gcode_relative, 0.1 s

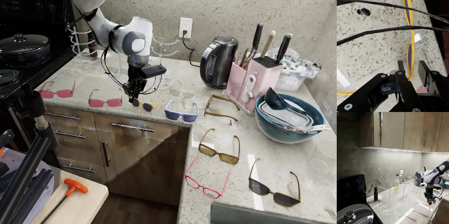R 558 -227 35, -19 7 -98, -93 31 20, 27. Camera -165 -603 613, 75 22 -63, 32 -95 5

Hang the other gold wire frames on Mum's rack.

G91 G1 X2.0 Y-1.2 Z7.8 A-0.2 B-0.2 C0.1 S26.3
